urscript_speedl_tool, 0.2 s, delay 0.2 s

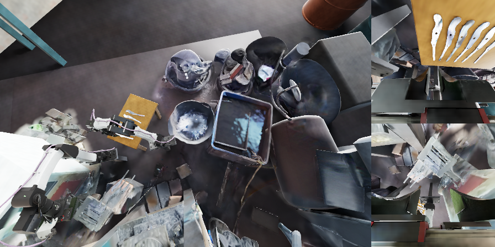R -599 889 -204, 11 88 -46, -97 0 -23, 87. L -522 1184 252, 5 100 -2, 27 1 96, 24. Camera 1477, 1 96 27, 100 -1 0

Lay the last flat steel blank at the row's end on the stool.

speedl(in_tool([0.000, 0.000, 0.000, 0.00, 0.00, 0.00]), a=5) # right
rq_move(0) # right
speedl(in_tool([0.006, 0.001, 0.003, 0.00, 0.00, 0.00]), a=5) # left
rq_move(186) # left
